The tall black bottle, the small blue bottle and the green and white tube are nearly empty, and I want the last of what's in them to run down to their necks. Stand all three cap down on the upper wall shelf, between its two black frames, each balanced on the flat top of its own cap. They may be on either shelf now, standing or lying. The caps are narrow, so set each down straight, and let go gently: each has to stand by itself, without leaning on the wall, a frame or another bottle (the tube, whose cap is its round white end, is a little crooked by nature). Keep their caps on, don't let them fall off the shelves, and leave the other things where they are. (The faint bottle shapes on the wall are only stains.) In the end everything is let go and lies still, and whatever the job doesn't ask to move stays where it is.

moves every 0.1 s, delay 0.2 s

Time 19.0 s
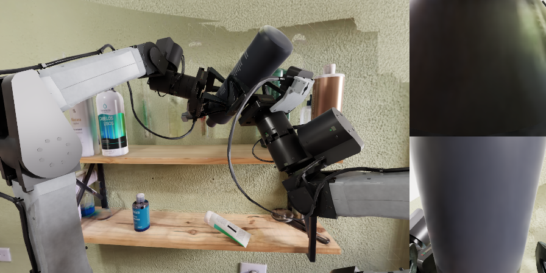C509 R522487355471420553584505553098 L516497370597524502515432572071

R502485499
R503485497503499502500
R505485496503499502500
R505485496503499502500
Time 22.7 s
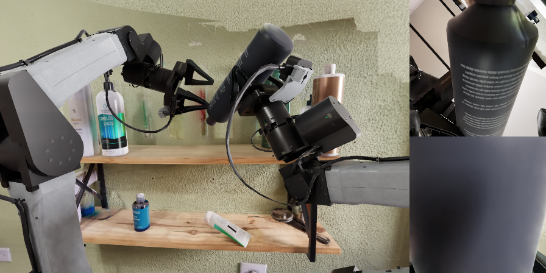C509 R522483356471419551584504555071 L501494368596527507513435574093

R499498507496501499490 L477513508514498507500
R502492513494503499490 L476518508517497510500
R503486518491505499490 L472525505516495513500
R507482513494505501490 L477522503512495511500
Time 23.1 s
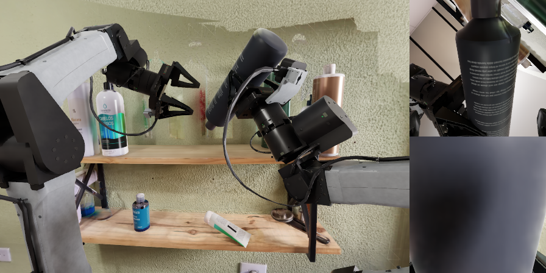C509 R520485359468423555584503554071 L493497369594531513514428568093

R511476516493507502490 L476525503513495514500
R510477524488508500490 L472530504512495516500
R511473528486510500490 L465536505513493520500
R512471529486510501490 L463538504514494522500
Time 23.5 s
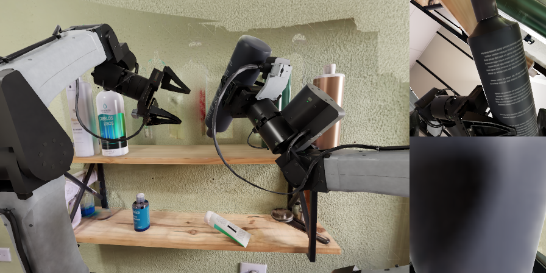C509 R517485367463435566587502550071 L485503368589539524518422559093

R513471529486510501490 L462538502513495523500
R514471528486510501490 L461537501513496524500
R514474516492508503490 L472528501508498518500
R514473515493508503490 L471528500507498519500
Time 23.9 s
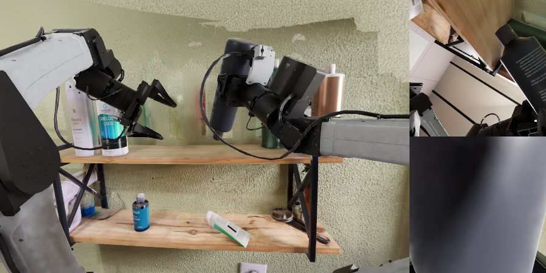C509 R515483379465454582591503541071 L474512368578551537529419550093

R513475519490509501490 L467531500507498520500
R513477516493508503490 L472526500505498517500
R513477517493509503490 L470526499506499518500
R513478520490509501490 L466528499506499520500
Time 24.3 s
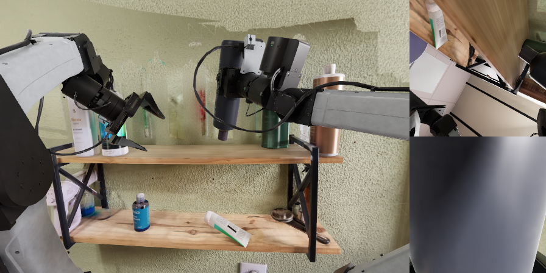C509 R515481388469469590594502534071 L466519368566560545541421545093

R513477516493508502490 L472524500505499517500
R514479518493509502490 L470523500506500519500
R513483521491510501490 L465526499506499521500
R513482517494509502490 L470523499504500518500
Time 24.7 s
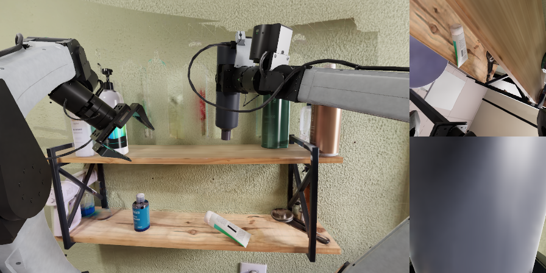C509 R514480396472484595596500528071 L457525366555566551552425541093

R512493519495509502490 L470522498503500518500
R512501519494509502490 L469522499503500518500
R512503520494509502490 L470522498503500517500
R511502514498507503490 L472521497502501517500
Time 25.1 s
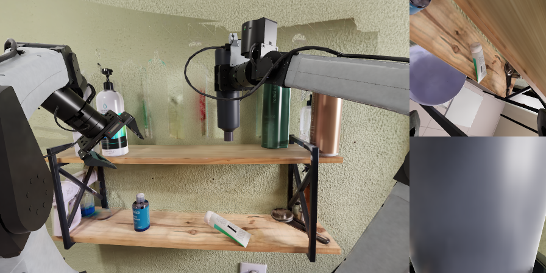C509 R514482403478496597597498522071 L449531366542571557563432538093

R511496506501505504490 L475519497502501515500
R512493501503504505490 L477518498501501514500
R511497500502504504490 L480516498500501512500
R510501500501504503490 L483514498499501510500
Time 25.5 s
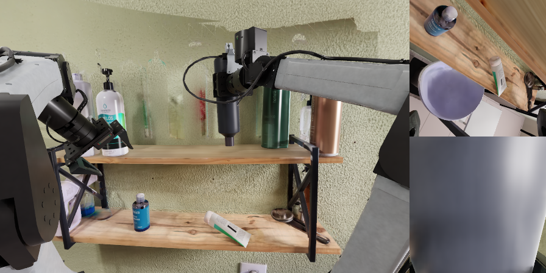C509 R514486409481502598598498519071 L441535365530573561571440536093

R509500499501503503490 L486512498499501508500
R510496498502503503490 L488511499499500507500
R510494497502503503490 L488511499499500506500
R511493496502503503490 L487511499498500506500
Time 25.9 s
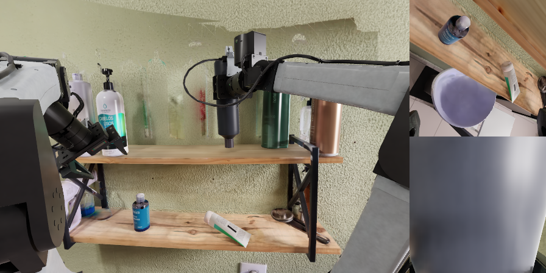C509 R514488410482502598598498518071 L437538364524574563576446535093

R510492496502503503490 L487511499498500506500
R511492496502503503490 L489511499498500505500
R509492495502503503490 L492510499498500504500
R507493496502502503490 L494508499498501503500
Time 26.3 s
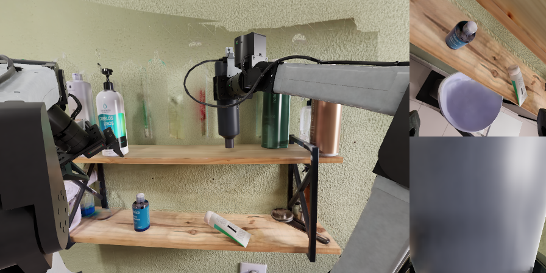C509 R515488410482502598598499518071 L434539364520575564579449535093

R505495497 L495507500
R502499499 L495507500
L496507500
R500502501 L496506500
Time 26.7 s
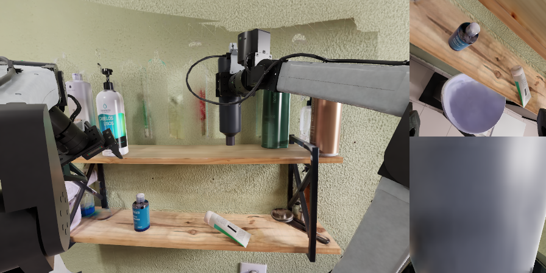C509 R517486409484499599599501516071 L434539364519575564580451535093

L497505500
L498503500
hold
hold
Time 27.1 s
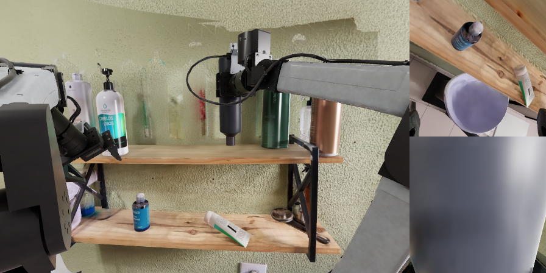C509 R517486409484499599599501516071 L433540363518575563581452535093

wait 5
R499504501499500499490
R499507501
R499509501498500499490
R499509500
R500506499499500500490
